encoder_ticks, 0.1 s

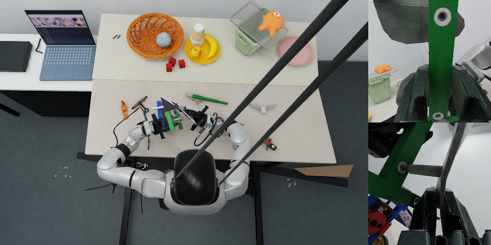R joints -71 -27 89 53 -22 -79 -72, 291 31 177, 19 83 53, 49 -55 68, 4. L joints -39 79 -60 -13 -73 -53 -40, 238 71 217, 21 -91 36, -92 -30 -24, 20. Camera -37 39 1046, 31 0 -95, 1 -100 1
1236,1737,3064,2654,1794,1152,1224,4,1605,2948,1362,1904,1217,1442,1591,20

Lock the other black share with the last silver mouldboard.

1245,1717,3065,2617,1804,1173,1232,0,1604,2949,1363,1903,1217,1441,1585,0
